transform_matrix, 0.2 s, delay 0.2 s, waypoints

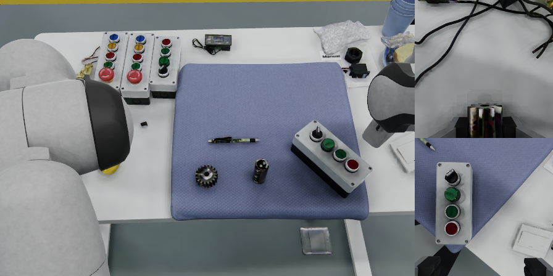R 463 -264 221, 0 0 -100, 62 -78 0, 77. L 627 467 17, 19 8 -98, 38 -93 0, 27. Camera 37 116 901, 52 -2 -86, -3 -100 0
right matrix: 0.781 0.625 -0.002 0.463 0.625 -0.781 -0.001 -0.264 -0.003 0.000 -1.000 0.221; gripper: 0.077
left matrix: 0.908 0.376 0.185 0.627 0.367 -0.927 0.079 0.467 0.201 -0.003 -0.980 0.017; gripper: 0.027

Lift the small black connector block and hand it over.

right matrix: 0.781 0.624 -0.009 0.463 0.624 -0.781 -0.004 -0.263 -0.010 -0.002 -1.000 0.221; gripper: 0.078
left matrix: 0.908 0.375 0.187 0.606 0.368 -0.927 0.071 0.442 0.201 0.004 -0.980 0.086; gripper: 0.000
